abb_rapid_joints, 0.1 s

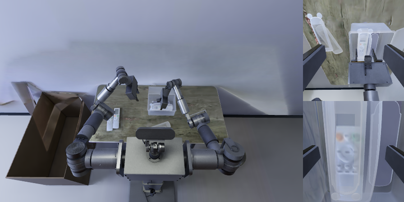R joints 156 -101 -108 -44 22 107 -64, 548 -73 77, 0 15 -99, 100 -2 0, 72. L joints -149 -94 132 -93 -57 118 -160, 498 120 295, -1 -29 -96, 100 -3 0, 61. Camera -195 18 1370, 52 0 -86, 0 -100 1
T_ROB_R: MoveAbsJ [156.5,-101.1,-108.4,-44.2,21.5,106.8,-64.0], vmax, fine, tool0;
T_ROB_R: g_MoveTo 72.5;
T_ROB_L: MoveAbsJ [-149.3,-94.5,131.9,-92.9,-57.4,118.1,-159.7], vmax, fine, tool0;
T_ROB_L: g_MoveTo 61.3;

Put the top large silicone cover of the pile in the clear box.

T_ROB_R: g_MoveTo 71.4;
T_ROB_L: g_MoveTo 61.4;
